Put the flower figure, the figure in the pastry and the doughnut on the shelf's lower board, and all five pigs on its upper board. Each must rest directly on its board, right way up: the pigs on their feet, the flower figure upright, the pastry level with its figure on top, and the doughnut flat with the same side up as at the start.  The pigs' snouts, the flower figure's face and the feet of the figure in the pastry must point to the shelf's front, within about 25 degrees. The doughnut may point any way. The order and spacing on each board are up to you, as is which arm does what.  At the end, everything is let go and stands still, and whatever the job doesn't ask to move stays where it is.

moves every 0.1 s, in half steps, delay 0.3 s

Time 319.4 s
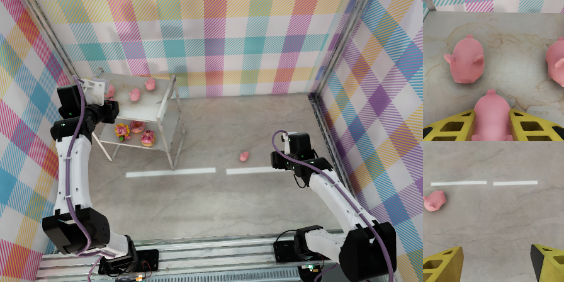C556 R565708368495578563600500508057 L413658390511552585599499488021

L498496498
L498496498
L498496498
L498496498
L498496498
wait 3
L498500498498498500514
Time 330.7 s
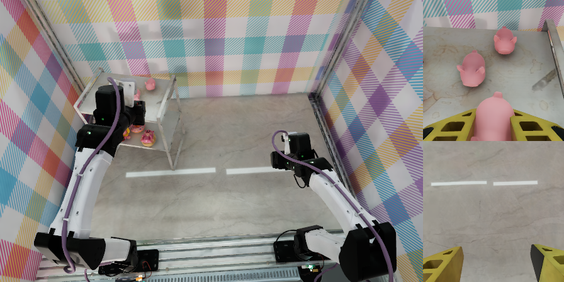C556 R565708368495578563600500508057 L436653383504551586600501495020

L518496501504512498500
L516486497508512498500
L516484495508512498490
L516484495508512498490
L516484495508512498504
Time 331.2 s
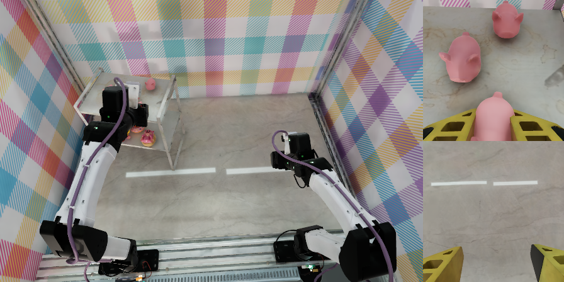C556 R565708368495578563600500508057 L437658386505555583600501493020

L516484495508512498500
L514484493506510498500
L511484491506506498490
L507486490504504498490
L502486492504502498504
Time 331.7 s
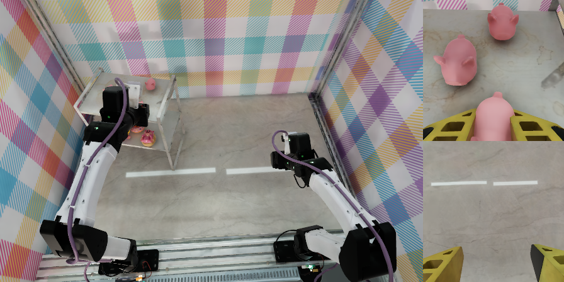C556 R565708368495578563600500508057 L438658387508554584599501490020

L500486494
L498490496
L498492498
L498496500
hold
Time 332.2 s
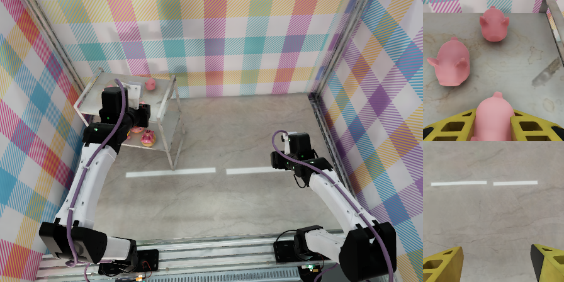C556 R565708368495578563600500508057 L439657386510553584599500488020

L498498500500498500490
L498498500500498500514
L498498500500498500513
L498498500500498500529
L498498500500498500520
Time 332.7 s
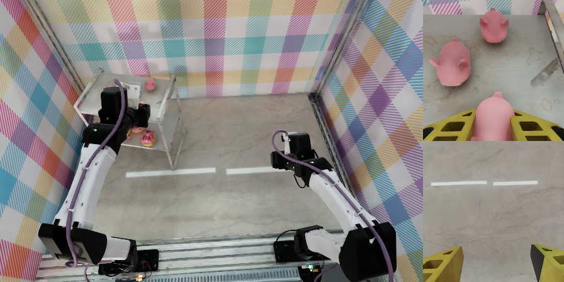C556 R565708368495578563600500508057 L439657386510552585599500488023

L498484500506498500510
L498470500512498499500
L498436498524500497500
L498406496536500498500
L493404488532502498500
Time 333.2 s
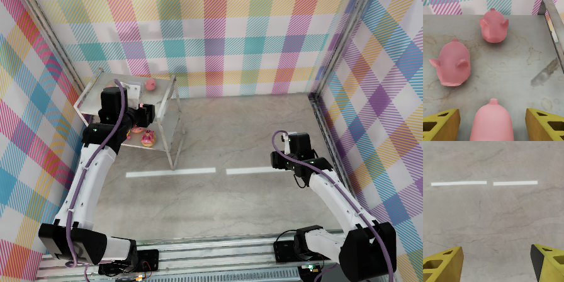C556 R565708368495578563600500508057 L439655385510551585599500488052

L487412479524502497500
L468446456518506499500
L456478433514512499500
L440516398514516499500
L437540382516520499500
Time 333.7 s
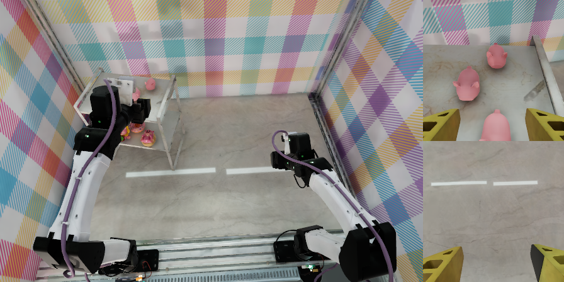C556 R565708368495578563600500508057 L437642382510538592599500489052

L443554381518520497500
L454554387522520497500
L477544411522522499500
L492536431520522499500
L508520460516522501500
